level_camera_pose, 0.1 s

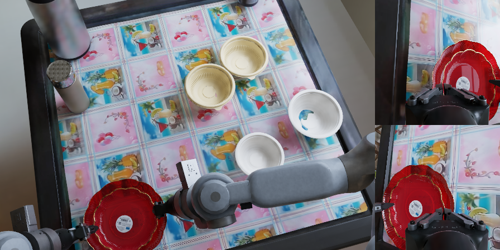R -85 996 173, -47 88 6, 85 43 30, 4. L -237 994 128, 34 89 31, 88 -42 24, 4. Camera 1038, 0 92 38, 100 0 0
R479749293453588506585543530004 L441748282534589531588458524004

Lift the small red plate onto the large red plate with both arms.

R478749293454589506586542530015 L442749282534589531587458524015
